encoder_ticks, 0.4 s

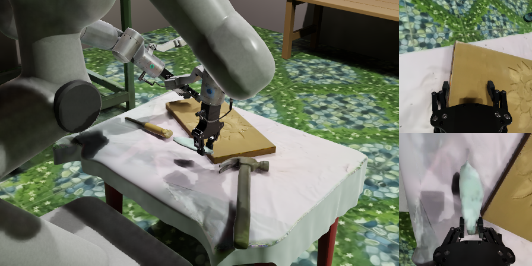R joints 25 29 -64 -83 -27 39 60, 318 -111 58, 0 14 -99, 100 6 1, 23. L joints -18 9 14 -44 -17 20 -21, 531 160 37, 62 -39 -68, -24 -92 31, 69. Camera -418 -835 657, 62 62 -48, 71 -70 1
2330,2383,1323,1100,1745,2492,2726,23,1838,2149,2207,1544,1857,2278,1811,69

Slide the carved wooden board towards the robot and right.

2330,2383,1323,1100,1745,2492,2726,16,1837,2148,2206,1547,1856,2281,1809,69
